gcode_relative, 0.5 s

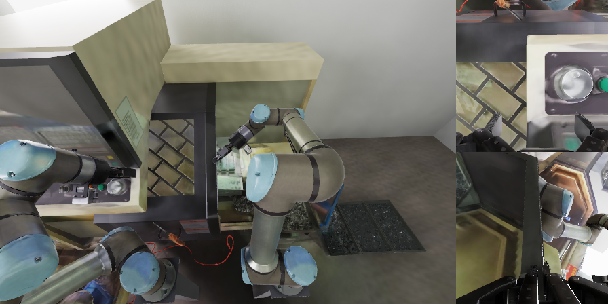R 418 19 636, -54 77 -35, -56 -1 83, 8. L 258 340 762, 49 -2 -87, 2 100 -1, 88. Camera -108 -28 1266, 68 -2 -74, -4 -100 -1

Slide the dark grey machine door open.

T1 G91 G1 X-0.1 Y29.5 Z0.8 A0.0 B0.0 C0.0 S0.0
